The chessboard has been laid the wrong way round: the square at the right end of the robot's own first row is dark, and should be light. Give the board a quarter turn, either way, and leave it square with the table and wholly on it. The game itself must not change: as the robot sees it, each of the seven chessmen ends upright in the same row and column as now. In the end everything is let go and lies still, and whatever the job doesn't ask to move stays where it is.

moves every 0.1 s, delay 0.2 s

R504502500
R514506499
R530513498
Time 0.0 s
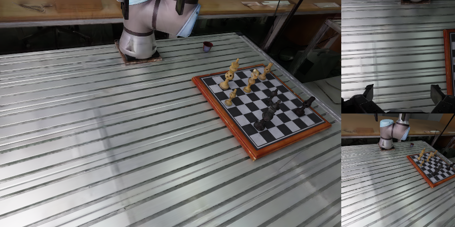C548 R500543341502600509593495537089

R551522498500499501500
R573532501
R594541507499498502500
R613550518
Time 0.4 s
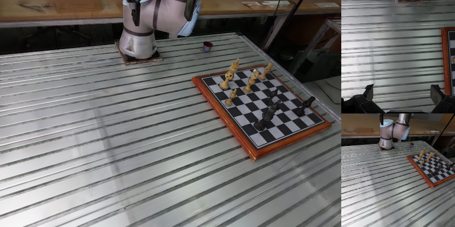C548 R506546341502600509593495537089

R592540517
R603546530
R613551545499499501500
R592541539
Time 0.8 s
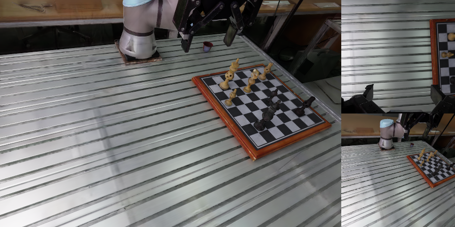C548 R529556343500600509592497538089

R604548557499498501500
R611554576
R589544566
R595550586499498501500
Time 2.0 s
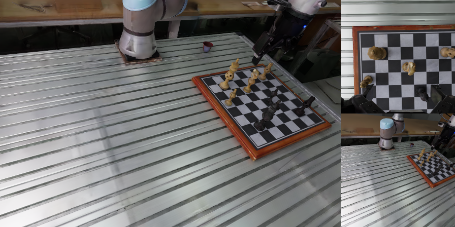C548 R592589394498600507591500542089

R523538610
R516538613
R509536607499498500500
R503530592
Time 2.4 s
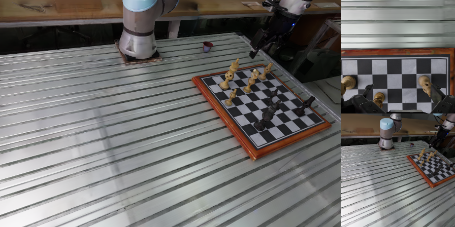C548 R601598420497600506591500542089

R500523569
R499515545
R499509526
R499504513
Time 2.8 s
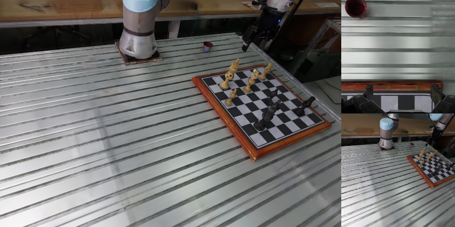C548 R602606443497600505590500543089

R500502506
R500501502
hold
hold
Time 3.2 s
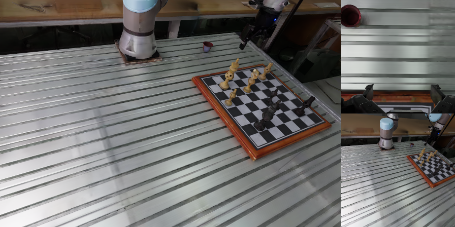C548 R602607448497600505590500544089

R500499498
R500499498
R500499498
R500499498
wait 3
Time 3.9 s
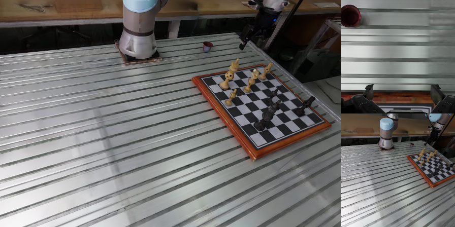C548 R602607448497600505590500544089

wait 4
R500506501
R500512500
R500518500
R500523500
R499519500
R500520499
R499521499
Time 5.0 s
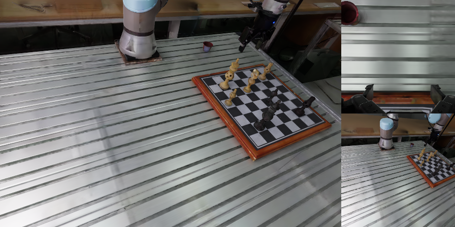C548 R602610448498600505590500544089

R499523499
R499525499
R499520499
R500521499
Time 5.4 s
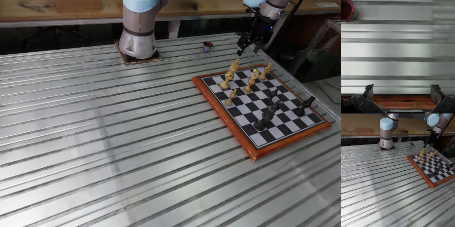C548 R603615448498600505590500544089

R500521499
R500523499
R499525499
R499520499
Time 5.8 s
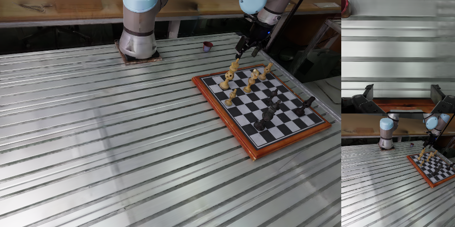C548 R603620447498600505590500544089

R500518496
R502516493
R504512489
R505509487
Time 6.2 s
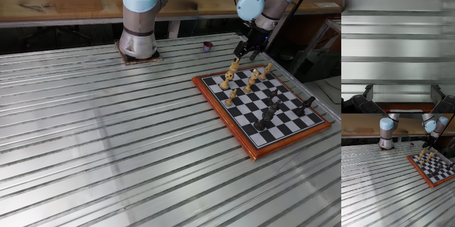C548 R603625447498600505590500544089

R509506485500502500500
R512503483500504500500
R515502483500506500500
R515501484500506500500
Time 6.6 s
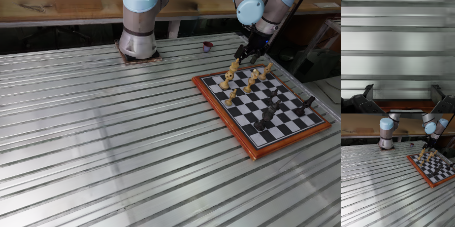C548 R604627444497600505590500543089

R515501484500507500500
R515501483500507500500
R516501482500508500500
R516501482500508500500
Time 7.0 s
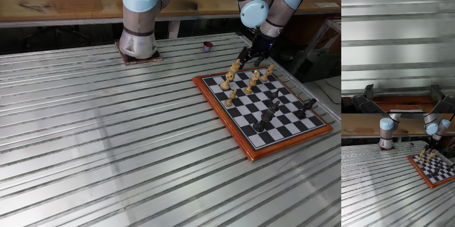C548 R608627441498600505592500539089

R513501485500506500500
R513501485500506501500
R513501484500506501500
R514501482500507501500
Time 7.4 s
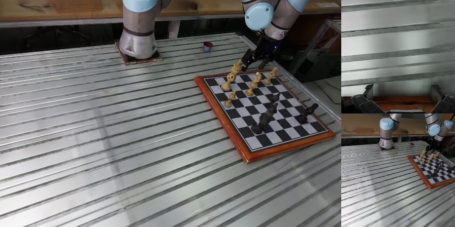C548 R611627437498600506594500533089

R514501481500508500500
R511501484500506500500
R511501483500507500500
R511501483500507500500
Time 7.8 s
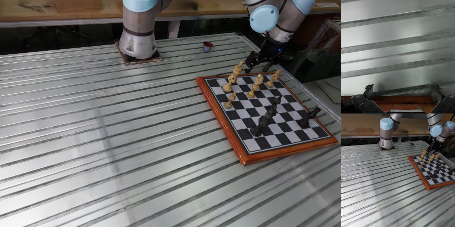C548 R615627433498600506596500528089

R513501481500507500500
R513501480500508500500
R511501484500506500500
R511501483500506500500
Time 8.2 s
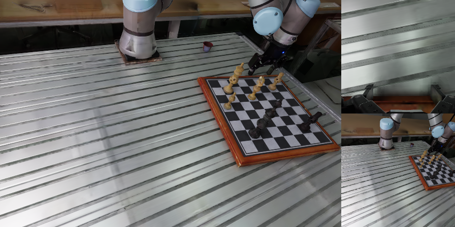C548 R618627429499600506597500523089

R510502482500506500500
R511502480500507500500
R512502479500507501500
R509501483500506501500
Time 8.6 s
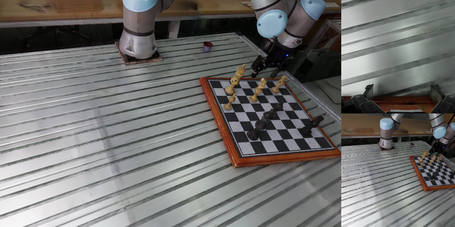C548 R620627425499600506598500518089

R509501482500506501500
R509501481500507500500
R510501479500507500500
R510501478500508500500
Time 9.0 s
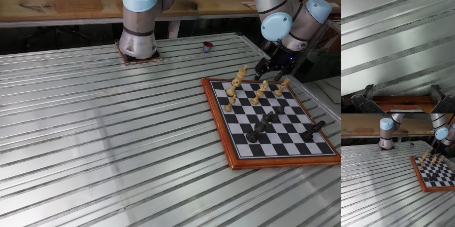C548 R623627421499600506599500513089

R508501482500506500500
R508501482500506500500
R508502481500507500500
R508502479500507500500
